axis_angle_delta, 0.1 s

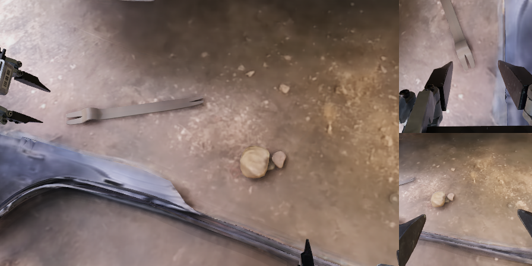R 412 -199 229, 79 15 -60, 19 -98 0, 100. L 515 274 99, 25 -51 -82, -97 -14 -20, 50. Camera 262 -69 765, 39 13 -91, 31 -95 0

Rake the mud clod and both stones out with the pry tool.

right position: 0.0 0.0 0.0; gripper: 10.0
left position: 0.2 -0.1 0.2; rotation: -0.80 -0.60 0.07 0.3; gripper: 5.0
